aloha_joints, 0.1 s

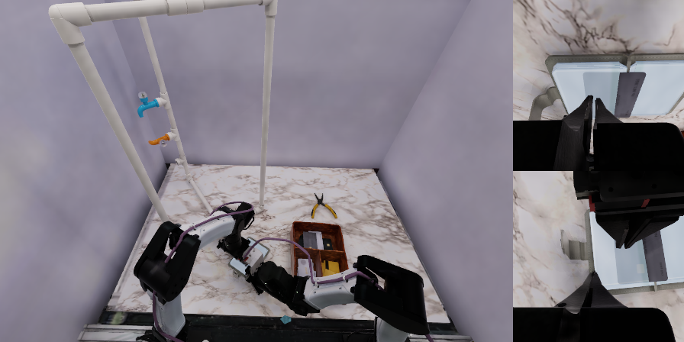R joints 68 105 42 34 14 6, 196 95 30, 53 70 -48, 80 -61 0, 0. L joints -30 104 66 -51 1 -86, 251 118 24, 0 0 -100, 83 -55 0, 0. Camera -85 68 834, 71 0 -71, 2 -100 1
[-0.520, 1.810, 1.148, -0.898, 0.012, -1.505, 0.00, 1.189, 1.834, 0.725, 0.599, 0.237, 0.111, 0.00]

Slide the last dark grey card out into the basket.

[-0.517, 1.854, 1.207, -0.879, 0.003, -1.520, 0.00, 1.190, 1.853, 0.713, 0.529, 0.237, 0.117, 0.00]
